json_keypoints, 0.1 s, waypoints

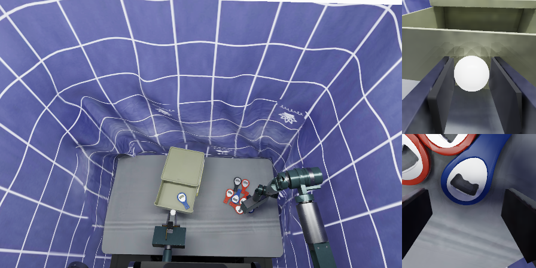R 364 -312 41, -10 -6 -99, 50 -87 0, 59. L 293 128 179, 97 -3 -25, -3 -100 0, 27. Camera 74 -3 1414, 49 0 -87, 2 -100 1
{"right": {"points": [376.0, -305.1, 159.7, 343.8, -277.9, 40.7, 383.2, -346.1, 40.5]}, "left": {"points": [176.8, 131.4, 208.7, 292.4, 104.6, 179.2, 293.8, 151.6, 179.4]}}

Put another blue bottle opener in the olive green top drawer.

{"right": {"points": [371.4, -308.3, 136.1, 338.7, -280.8, 17.2, 378.4, -349.4, 16.8]}, "left": {"points": [176.9, 131.4, 208.9, 292.9, 118.2, 179.2, 293.5, 138.2, 179.4]}}
